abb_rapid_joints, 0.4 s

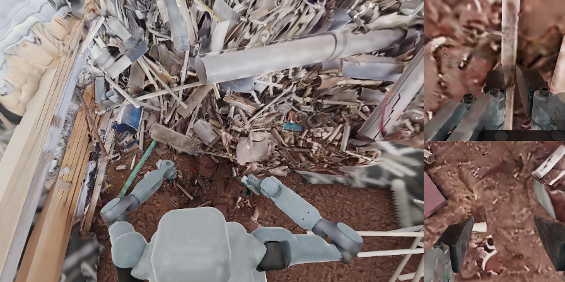R joints -68 25 -2 111 27 -42 -24, 319 -239 168, 22 31 -92, 81 -59 -1, 61. L joints 28 -61 37 -65 -132 8 -63, 437 195 15, 2 3 -100, 69 -72 -1, 13. Camera 33 -49 1522, 41 -2 -91, -8 -100 -1
T_ROB_R: MoveAbsJ [-67.9,25.1,-2.0,111.0,26.5,-41.5,-23.6], vmax, fine, tool0;
T_ROB_R: g_MoveTo 60.7;
T_ROB_L: MoveAbsJ [28.2,-60.6,36.9,-65.0,-131.9,8.3,-62.7], vmax, fine, tool0;
T_ROB_L: g_MoveTo 13.2;

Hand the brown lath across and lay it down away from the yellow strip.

T_ROB_R: MoveAbsJ [-49.9,21.9,-27.0,113.9,43.9,-41.5,-4.1], vmax, fine, tool0;
T_ROB_R: g_MoveTo 60.3;
T_ROB_L: MoveAbsJ [25.6,-61.1,35.9,-68.6,-133.5,7.2,-67.7], vmax, fine, tool0;
T_ROB_L: g_MoveTo 7.1;
